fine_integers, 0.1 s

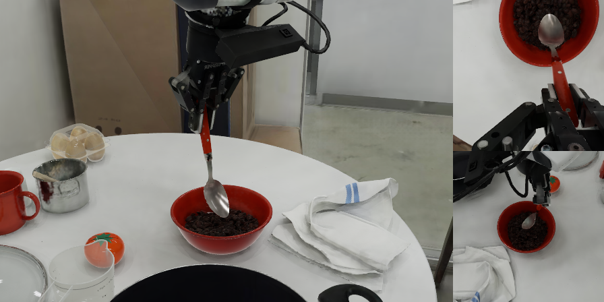R 656 -158 193, 19 -3 -98, 21 98 1, 16. Camera 210 422 485, 51 -75 -42, -82 -57 0
65584,-15771,19293,3119,29289,-97,1606

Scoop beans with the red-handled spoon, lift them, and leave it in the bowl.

64288,-16507,19977,7098,28288,-466,4
